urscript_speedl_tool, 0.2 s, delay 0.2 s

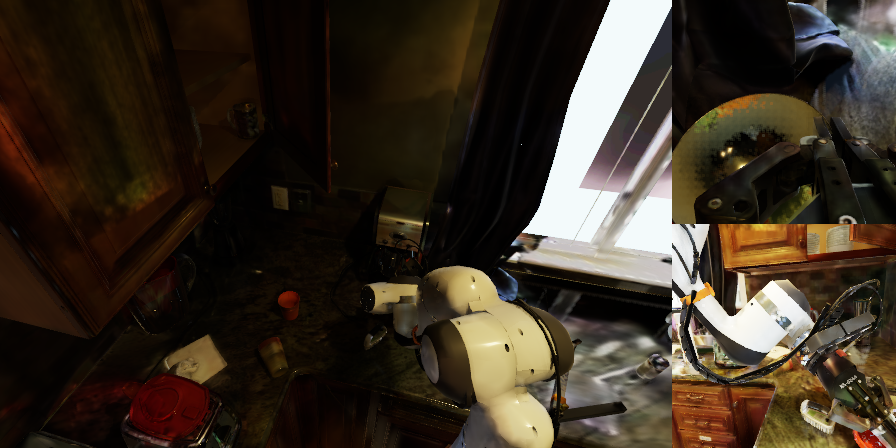R 334 906 756, 73 51 45, 44 13 -89, 8. Camera 1062, 0 62 79, 100 0 0

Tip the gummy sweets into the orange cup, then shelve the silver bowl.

speedl(in_tool([-0.004, -0.056, -0.136, -0.01, -0.07, 0.01]), a=5)
rq_move(255)
